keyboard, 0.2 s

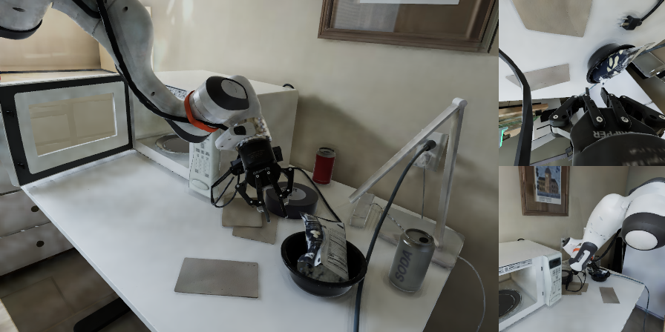R 84 358 592, 32 67 -66, 92 -38 7, 34. Camera 479, 3 39 92, 100 -7 0

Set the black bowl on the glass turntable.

> w1
